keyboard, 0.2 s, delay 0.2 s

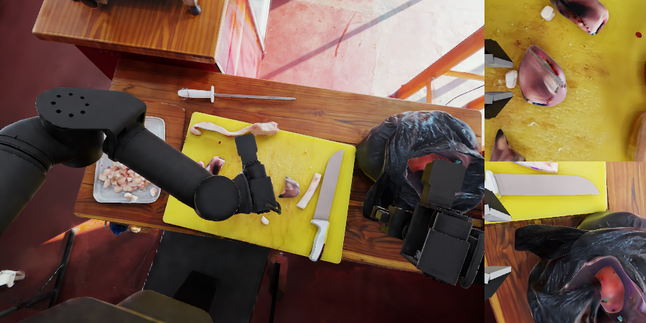R 347 548 -25, 25 96 14, 92 -19 -34, 54. L 32 667 37, 0 100 0, 98 0 21, 30. Camera 734, 0 98 19, 100 0 0

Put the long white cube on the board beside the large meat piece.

L> a27 f3 w12 q1 x6
